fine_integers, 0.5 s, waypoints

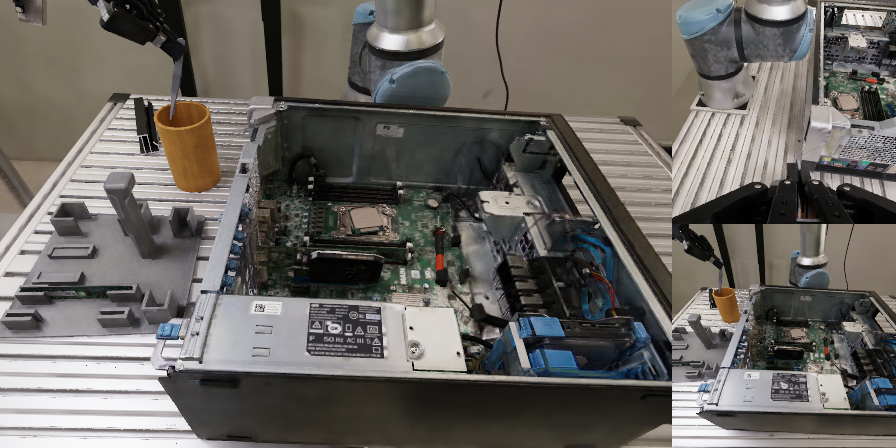R 196 -317 231, -4 67 -74, 100 6 0, 4. Camera 762 -125 470, -69 6 -72, 3 100 5
19636,-31725,23052,-17286,-18386,-6698,429

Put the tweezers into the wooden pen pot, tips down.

19662,-32022,18777,-17246,-18364,-6729,0
